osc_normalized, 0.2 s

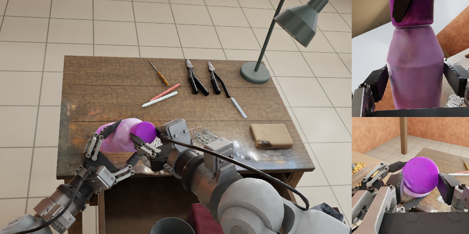R 556 84 220, 66 67 -35, 72 -69 4, 44. L 594 113 170, 86 -42 29, -18 -78 -60, 70. Camera -3 1 817, 72 3 -69, 18 -97 15

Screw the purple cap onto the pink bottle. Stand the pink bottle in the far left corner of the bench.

[-0.001, 0.002, -0.001, 0.000, 0.000, 0.000, -0.43, 0.000, 0.000, 0.000, 0.000, 0.000, 0.000, 0.42]
